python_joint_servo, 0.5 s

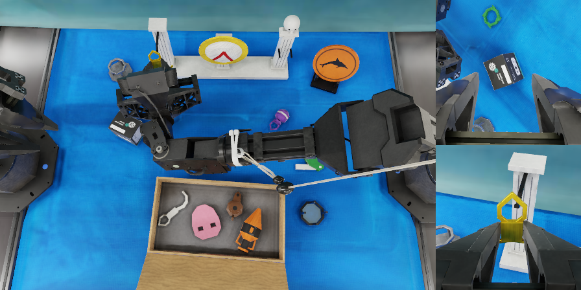R joints 1 51 -32 -80 75 105, 184 131 143, 95 21 -23, 22 -98 1, 17. L joints 18 -59 50 -16 68 75, 2 278 237, -8 -57 -82, -59 69 -43, 44. Camera -137 -2 687, 28 1 -96, 2 -100 -1
right.servo_j([0.023, 0.890, -0.553, -1.397, 1.313, 1.841])
right.gripper.move(0.017)
left.servo_j([0.319, -1.034, 0.869, -0.282, 1.187, 1.313])
left.gripper.move(0.044)

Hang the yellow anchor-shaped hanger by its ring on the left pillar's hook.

right.servo_j([0.017, 0.897, -0.559, -1.395, 1.316, 1.835])
right.gripper.move(0.000)
